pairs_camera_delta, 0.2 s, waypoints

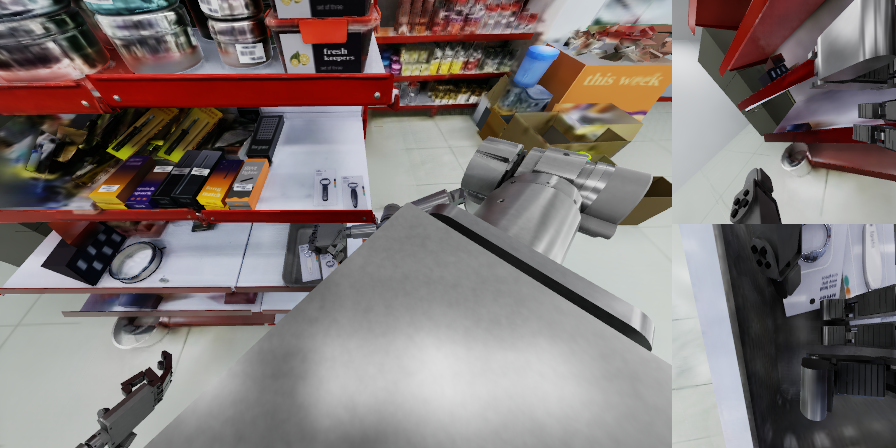R -24 114 880, 20 63 75, 75 39 -53, 35, tips -58 -68 135, -66 -108 131, -44 -130 133, -6 -90 64. L -642 504 674, -91 -5 40, 35 -62 71, 129, tips -62 47 147, -94 191 126, -74 219 119, -11 105 32. Base. Head -45 55. Camera 804, -2 -58 -81

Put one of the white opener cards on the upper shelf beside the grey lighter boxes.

R: position x=+0 y=+5 z=-3 rotation rx=-1.1 ry=+0.1 rz=-0.1 grip=+5 index index_x=+0 index_y=+0 index_z=+0 ring ring_x=+0 ring_y=+0 ring_z=-1 | L: position x=+0 y=+0 z=+0 grip=+1 thumb thumb_x=+0 thumb_y=+0 thumb_z=+0 index index_x=+0 index_y=+1 index_z=+0 middle middle_x=+0 middle_y=+0 middle_z=+0 ring ring_x=+0 ring_y=+0 ring_z=+0 | base forward=+0 left=+0 turn_left=+0.0 | head pan=+0.1 tilt=+0.0
